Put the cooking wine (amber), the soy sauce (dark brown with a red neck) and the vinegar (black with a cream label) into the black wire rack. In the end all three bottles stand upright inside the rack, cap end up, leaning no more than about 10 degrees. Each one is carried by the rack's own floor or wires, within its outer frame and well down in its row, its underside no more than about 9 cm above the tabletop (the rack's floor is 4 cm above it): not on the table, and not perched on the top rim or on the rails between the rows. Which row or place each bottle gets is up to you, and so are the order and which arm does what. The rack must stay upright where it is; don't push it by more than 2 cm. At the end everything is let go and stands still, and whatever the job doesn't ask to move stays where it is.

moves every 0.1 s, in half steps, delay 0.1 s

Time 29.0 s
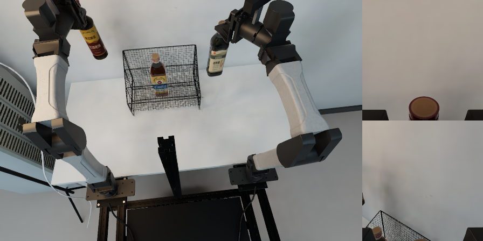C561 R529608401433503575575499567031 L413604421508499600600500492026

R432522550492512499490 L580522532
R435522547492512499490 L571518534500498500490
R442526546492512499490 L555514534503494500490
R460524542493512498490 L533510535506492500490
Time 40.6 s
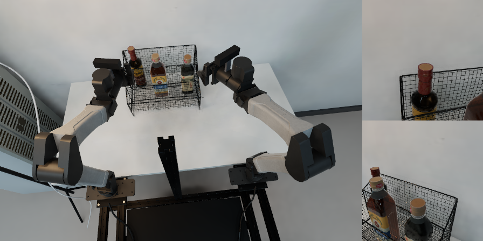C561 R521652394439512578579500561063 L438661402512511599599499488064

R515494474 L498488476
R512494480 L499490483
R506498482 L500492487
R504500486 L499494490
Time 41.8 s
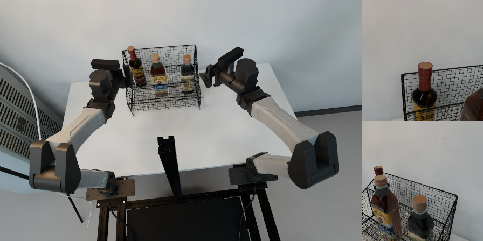C561 R523651390438513578578500562063 L438659399512512599599500488064

hold
hold
hold
hold
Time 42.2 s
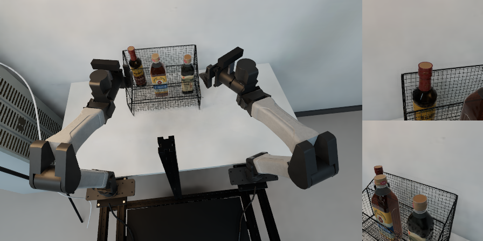C561 R523651390438513578578500562063 L438659399512512599599500488064

hold
hold
hold
hold
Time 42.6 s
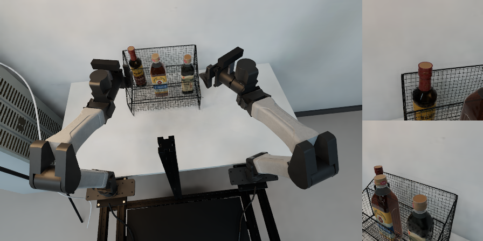C561 R523651390438513578578500562063 L438659399512512599599500488064

hold
hold
hold
hold
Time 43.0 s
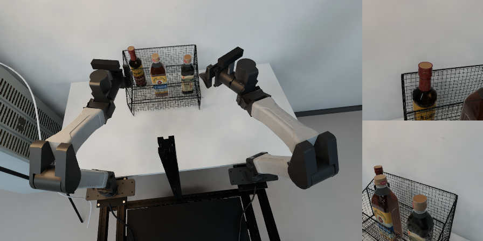C561 R523651390438513578578500562063 L438659399512512599599500488064

done
